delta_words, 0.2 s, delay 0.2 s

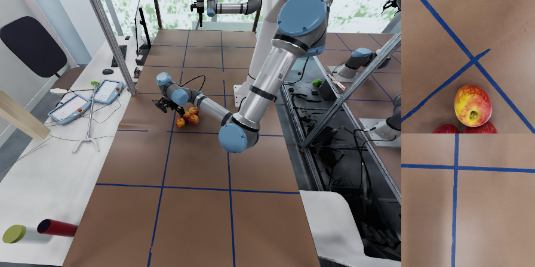R 3 797 1949, 3 100 5, 0 -5 100, 88. L -157 857 772, 12 99 13, -74 0 68, 87. Camera 1006, 0 82 58, 100 0 0

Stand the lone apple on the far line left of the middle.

L right 2 down 40 away 4 tipaway 0 close 1
